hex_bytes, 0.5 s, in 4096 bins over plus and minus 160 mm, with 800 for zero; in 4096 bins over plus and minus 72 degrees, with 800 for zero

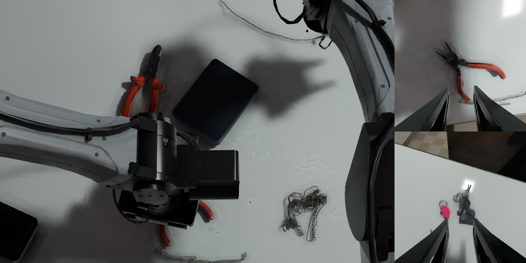R 272 775 438, 60 77 23, 36 0 -93, 36. L -44 847 194, 2 100 -1, 98 -2 -21, 38. Camera 882, 0 94 35, 100 0 0

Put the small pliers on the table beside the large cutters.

800800800800800800A0E8027FE85C8048028009D8
